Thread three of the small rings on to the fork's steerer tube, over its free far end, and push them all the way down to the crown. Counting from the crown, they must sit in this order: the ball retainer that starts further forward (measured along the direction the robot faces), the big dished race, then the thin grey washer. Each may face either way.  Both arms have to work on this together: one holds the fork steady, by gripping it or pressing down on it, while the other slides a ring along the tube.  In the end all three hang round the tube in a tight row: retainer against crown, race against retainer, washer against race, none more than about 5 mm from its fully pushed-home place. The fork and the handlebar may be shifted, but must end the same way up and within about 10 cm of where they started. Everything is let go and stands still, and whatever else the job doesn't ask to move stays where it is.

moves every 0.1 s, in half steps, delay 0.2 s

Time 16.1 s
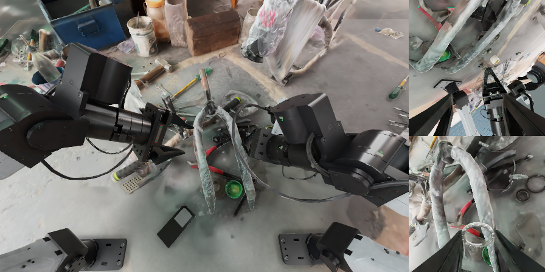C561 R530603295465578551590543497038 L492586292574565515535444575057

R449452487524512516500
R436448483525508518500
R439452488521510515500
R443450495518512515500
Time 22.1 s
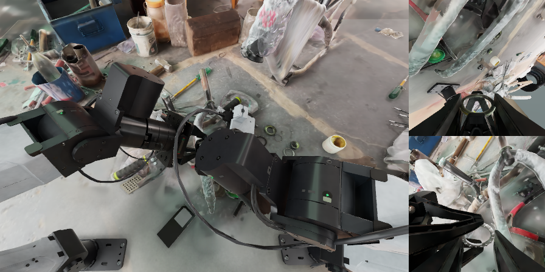C561 R503591289459563566585552503038 L502592291574565516534443575037

L500498500500500500495
L500498500500500500505
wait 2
R500502500500500500522
R500502500500500500522
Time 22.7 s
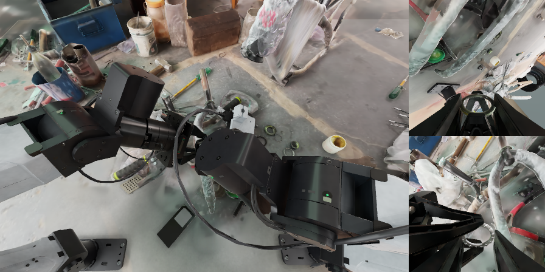C561 R503591289459563566585552503038 L502592291574565516534443575037

R500502500499500498512
hold
hold
hold
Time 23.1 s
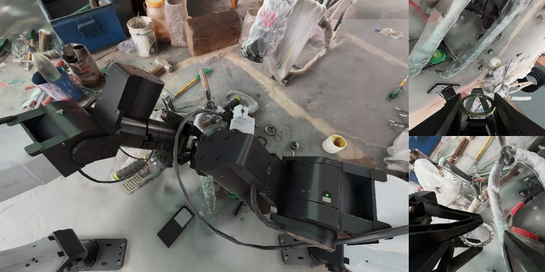C561 R503591289460563566585552502059 L502592291574566516534444575037

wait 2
R502496496
R505494492
R511486484 L497494499
R514476477 L493490500
R514474477499498498500 L483484506503502498500
R513478483500496496500 L473474514505502497500
R503490493498494489500 L470464539515502498500
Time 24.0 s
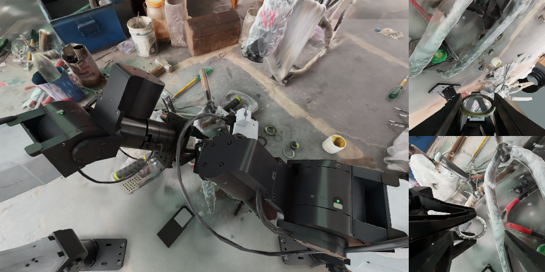C561 R506592286461566564587549503059 L502593290573567515535445576037

R494502501496492486500 L471460560524504497500
R485512507494488483500 L482466577529506498500
R483524511492488479500 L490484586528508504500
R486526511493488481500 L495496588528510507500
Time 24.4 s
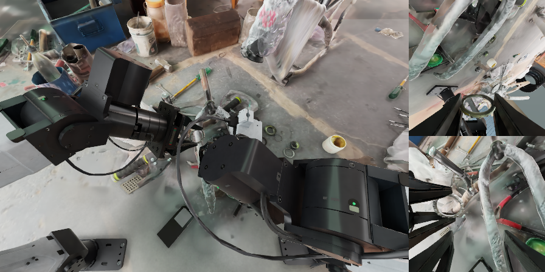C561 R507592285464571561591542504059 L498587299574564521533439572037

R487522513494488483500 L496496589531510504500
R487522513494488483500 L498490593533510503500
R488522515493488481500 L497490594533510503500
R488514512494490487500 L497492568525508503500
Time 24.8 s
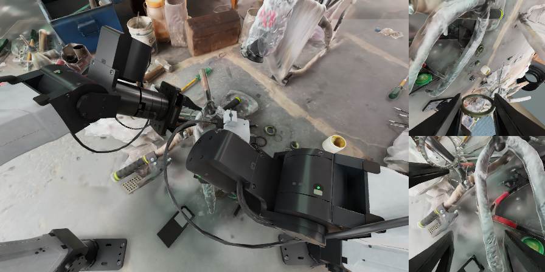C561 R506598286469577556594533507059 L498587313573564526537432563037

R488514512494490487500 L496496566524506504500
R490516514495490484500 L498492577526506505500
R489524516494490483500 L498494595531506504500
R490518514494492487500 L492500571524504504500
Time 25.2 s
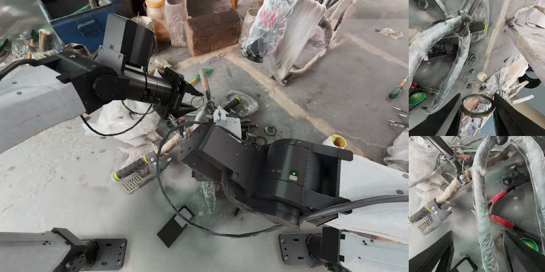C561 R505601287474581552596525510059 L499586324573561531540425553037

R490516514494492487500 L494504570524504504500
R490516514495490484500 L494500579526506505500
R489522516494490483500 L496502596531506504500
R491518512494492487500 L492506571522504505500
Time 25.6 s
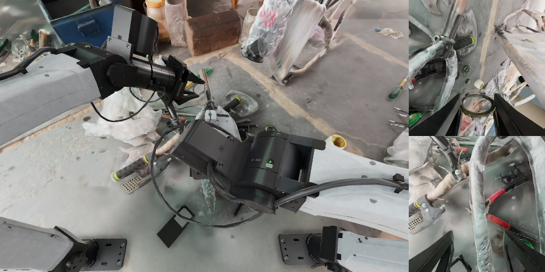C561 R504605288479585548598517512059 L500586335573558536542420543037

R490518514494492487500 L493510568522504505500
R490518514494490487500 L496508578526504505500
R487524517494490483500 L497510594531504504500
R492520514494492487500 L491516569520504506500
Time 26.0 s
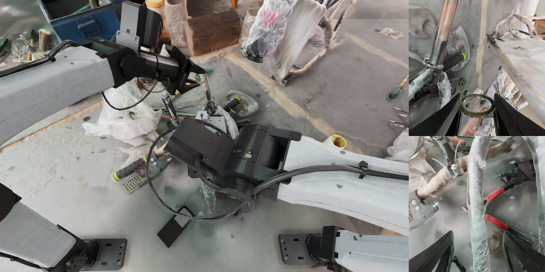C561 R503609289485588544598509516059 L501587349573554542544416531037

R491520515495492489500 L491518569521504508500
R492520514496494490500 L494510579528504507500
R492524517495494489500 L494512593532504506500
R494520513496494490500 L488518568520502506500
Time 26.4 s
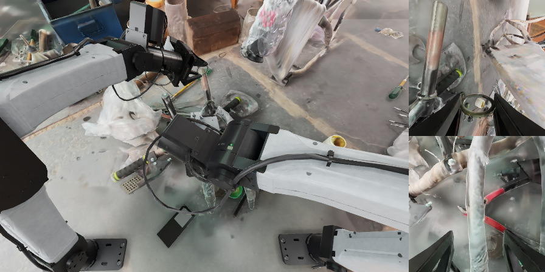C561 R502612290489590542598503519059 L502589360573550547546414520037

R493518516498496492500 L488520568520502506500
R492520517497496495500 L493514580525504506500
R491526520497496495500 L494514593529504505500
R493520516 L488518568522504505500
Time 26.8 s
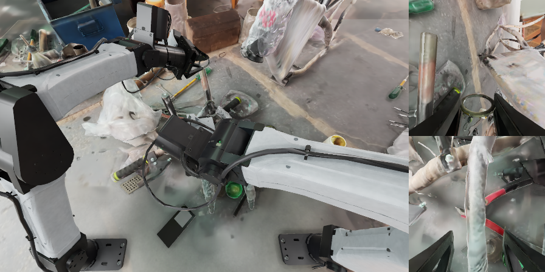C561 R502615291492591540598500520059 L503591369573547550548413512037

R489520516 L486530565519504507500
R488522519 L488532571520504506500
R491528520 L487536578522504505500
R496534517 L481560573517502504500
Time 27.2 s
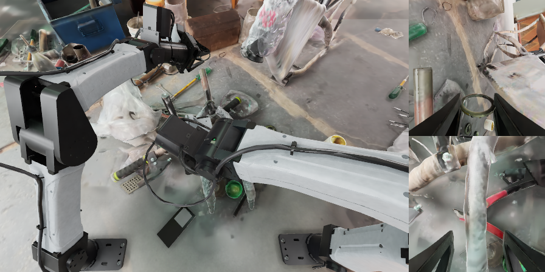C561 R501618293492591540598500521059 L504594380573543553549413502037

R498538515 L479572565512502504500
R501542513 L481570556509502504500
R507538507497500495500 L482548539508502502500
R509538504496500493500 L483538529508502502500
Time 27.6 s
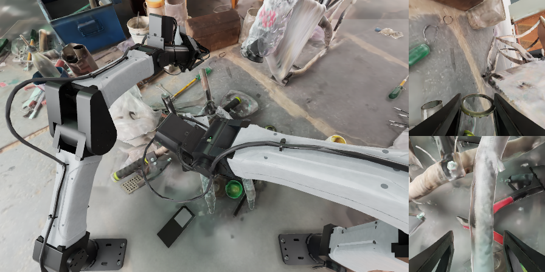C561 R499620296490591541598501521059 L503604390573541555551414497037

R508536505496500493500 L484530527507500500500
R509538506496500493500 L484532527506500501500
R509536506496500493500 L481540523
R509532504497498495500 L479540520
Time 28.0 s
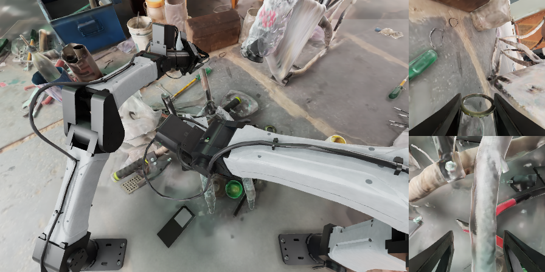C561 R499622296490591541598501521059 L504609393573539556550414495037

R509530504497498495500 L480532517
R511530503496498493500 L481526519
R511530503496500493500 L483522518506500501500
R508530502497500495500 L483524518
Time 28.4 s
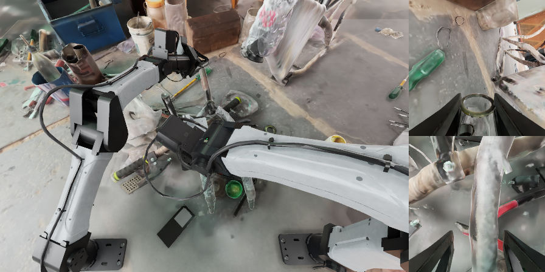C561 R499623297490591541598501521059 L503614395573540555551414496037

R508530502497500495500 L482528516
R510528501497500495500 L481524514
R510528501496500493500 L481518514
R510528501496500493500 L480512513
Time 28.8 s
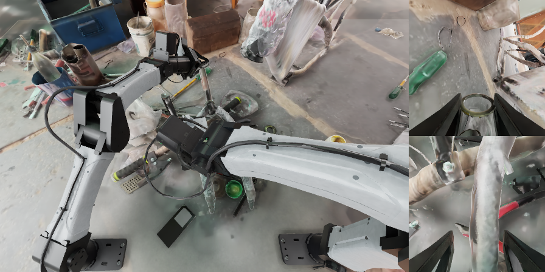C561 R498624297490591541598501521059 L503616395573540555551414496037

R510526501496500493500 L481512512
R510520501 L481512512
R506510501 L481512512
R503504501 L485512509
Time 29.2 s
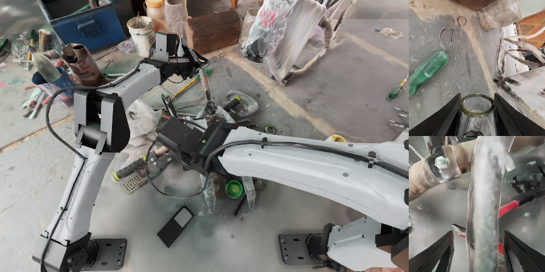C561 R499627297493592540598499521059 L503616396573540555551414495037

L490510506
hold
L504494500
L504494500
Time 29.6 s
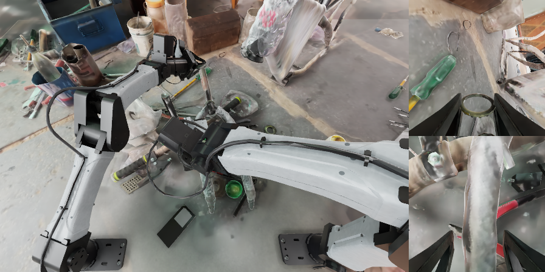C561 R500627297493592539598499521059 L500618397572540556551414495037

L503496498
hold
hold
hold
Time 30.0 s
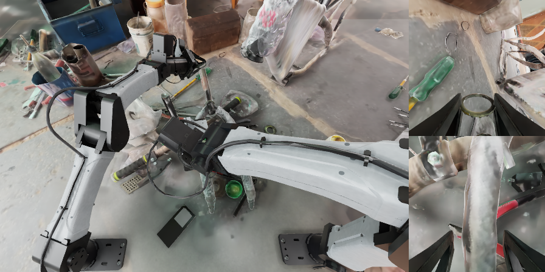C561 R500627297493592539598499521059 L501617397573540556551414494037

hold
R500500500500500500491 L501502494500500500490
R503500501500500500491 L499502491
R503500501500500500482 L497504488
R503500501500500500482 L496488486
R500498500501500502482 L497466488
R500498500501498502482 L498462485
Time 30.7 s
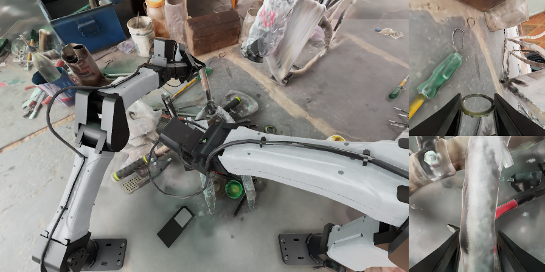C561 R500628298493592539598498521032 L500622396572541556552414496037

R500500500500498500482 L500460488
R500504500500498500482 L502460492
R500504500500498500491 L503460493
R500504500500498500491 L503460493
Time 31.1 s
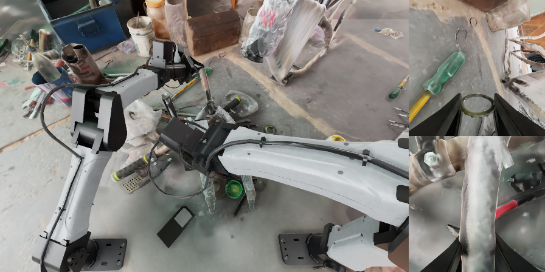C561 R500628298493592539598498521029 L499622395572541556552415496037

R500504500500498500491 L505460492
R500504500 L504460495
R500504500 L505466497
R500504500 L505478497
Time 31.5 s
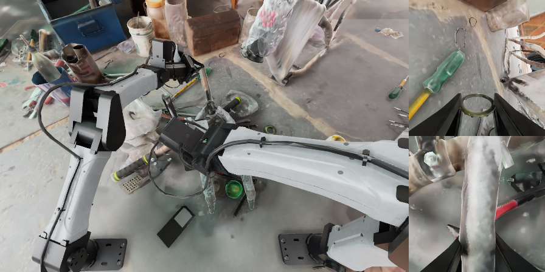C561 R500628298493592539598498521029 L499620395572541556552415496037

R500504500 L503494498
R500504500 L503506498
R500504500 L500510500
R500504500 L498508501
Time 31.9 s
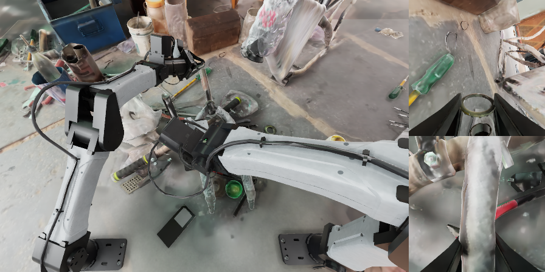C561 R500628298493592539598498521029 L500616395573539557551414494037

R500504500 L498508501
R500504500 L498508501
R500504500 L498506501
R500504500 L498506501
R500504500 L500506500
R500504500 L498506501
R500504500 L500504493
R500504500 L502502487496500498490
R500504500 L502496480
R500504500 L505472481500500496490
R500504500 L506472480
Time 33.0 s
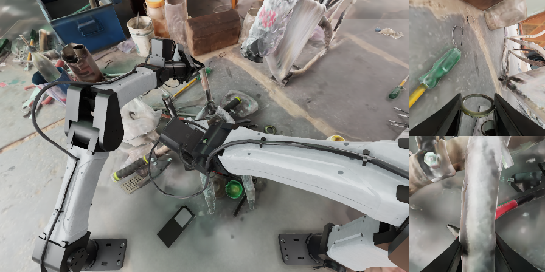C561 R500628298493592539598498521029 L499619393572541556552414497037

R500504500 L509474480499500494490
R500504500 L512476481499502494490
R500504500 L513478483497502495490
R499504498 L515480482498504497490
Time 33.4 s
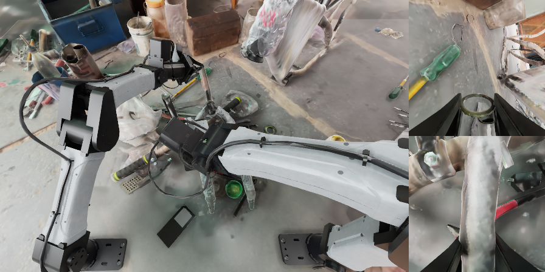C561 R500628298493592539598498521029 L498618391572541556551414498037

R500504500 L515482479498506497490
R500504500 L515482482498506497490
R500504500 L516484483500504496490
R500504500 L512486488
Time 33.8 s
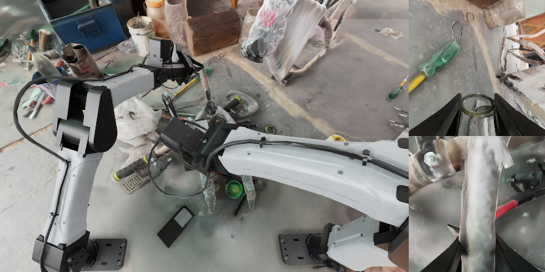C561 R500628298493592539598498521029 L499618389573542555550414499037

R500504500 L513486490
R500504500 L511486491
R500504500 L511488491
R500504500 L510488494
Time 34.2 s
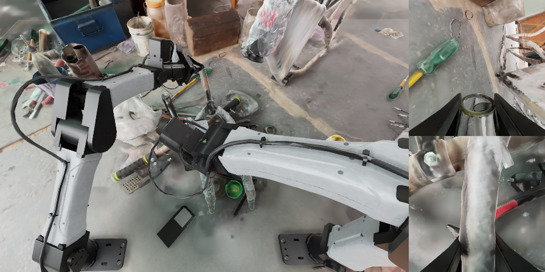C561 R500628298493592539598498521029 L499618389573542554550414499037

R500504500 L507488496
R500504500 L507488496
R500504500 L507488496
R500504500 L505490497
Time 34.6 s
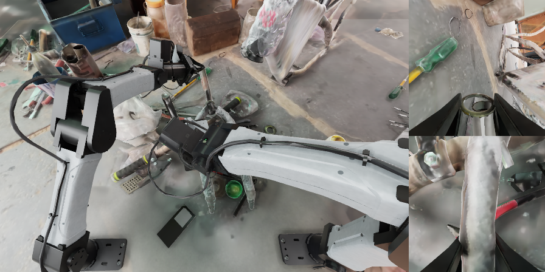C561 R500628298493592539598498521029 L499617388573541554550413499037

R499504498 L498494504
R499504498 L493498507
R500504500 L493498507
R500504500 L491498505
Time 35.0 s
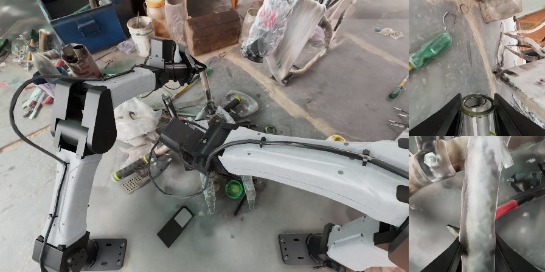C561 R500628298493592539598498521029 L501616387574541553549413498037

R500504500 L491498505
R500504500 L491498505
R499504498 L496498505
R499504498 L498498504
R500504500 L498498504
R499504498
R499504498
R499504498
R500504500
R500504500
R499504498
R500504500
R500504500
R499504498
R499504498 L500500504
R500504500 L499502506
R500504500 L501508506
R499504498 L506512506
R499504498 L508516505
R499504498 L509518504
R500504500 L508518505
R500504500 L505520504
R499504498 L505520504
R499504498 L505520504
R499504498 L504528500
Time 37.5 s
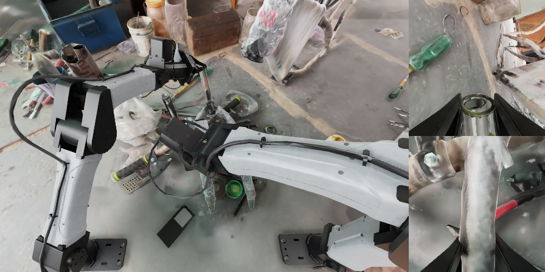C561 R500628298493592539598499521029 L501615388574539555549413497037

R499504498 L504528500
R499504498 L504528500
R499504498 L504528500
R499504498 L503528498494502501490
R499504498 L502526496494502501490
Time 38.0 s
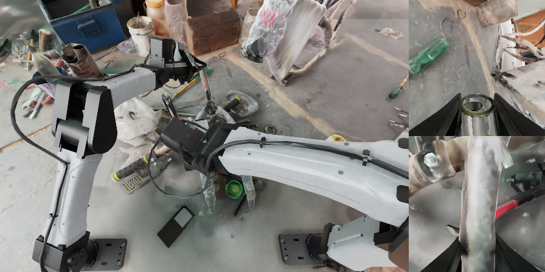C561 R500628298493592539598499521029 L501615389574539555549413496037

R499504498 L501520494
R499504498 L501514494
R499504498 L501510494
R499504498 L501510494
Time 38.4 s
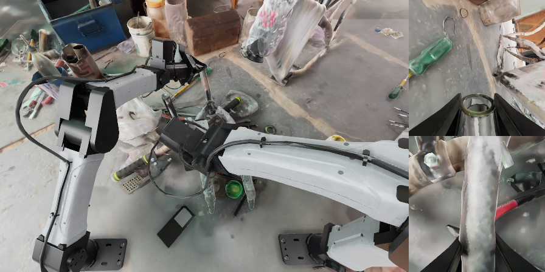C561 R500628298493592539598499521029 L502617389574539555549413497037

R499504498 L501510494
R499504498 L501510494
R499504498 L501508494
R499504498 L501508494
R499504498 L501508494
R499504498 L501508494
R499504498 L502508496
R499504498 L502508496
R499504498 L502506496
R499504498 L502506496
R499504498 L502506496
R499504498 L502506496
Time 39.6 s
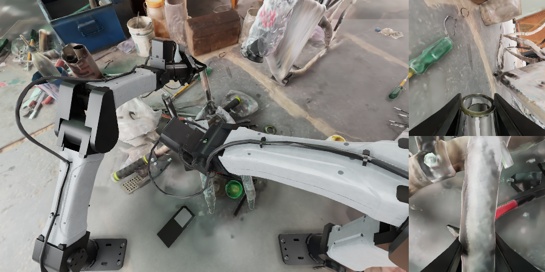C561 R500628298493592539598499521029 L501617389574540554549413497037

R499504498 L502506496
R499504498 L502506496
R499504498 L502506496
R499504498 L501506497
R499504498 L501506497
R499504498 L501506497
R499504498 L502506496
R499504498 L501506494
R499504498 L502506492497502499490
R499504498 L502506492496502500490
R499504498 L502504485493504500490
R499504498 L502500480491506501490
R499504498 L503500482493506500490
R499504498 L504498479493506500490
